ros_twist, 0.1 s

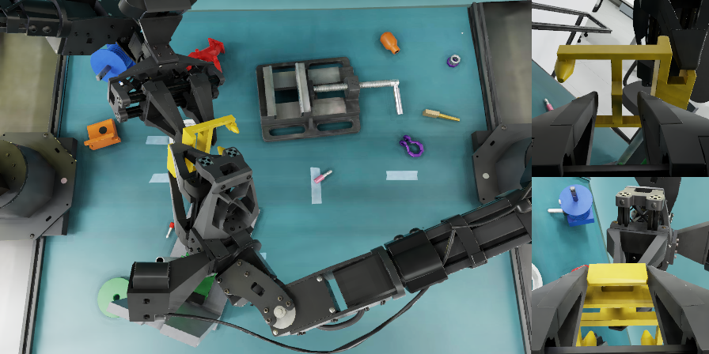R -29 115 264, 75 60 -28, 50 -24 83, 40. L 11 93 235, -85 -52 6, -43 76 49, 28. Camera -142 2 673, 23 2 -97, -1 -100 -2

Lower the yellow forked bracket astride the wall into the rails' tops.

right_twist: {linear: {x: 0.000, y: 0.000, z: 0.000}, angular: {x: 0.00, y: 0.00, z: 0.00}}
right_gripper: {position: 0.028}
left_twist: {linear: {x: 0.000, y: 0.000, z: 0.000}, angular: {x: 0.00, y: 0.00, z: 0.00}}
left_gripper: {position: 0.024}
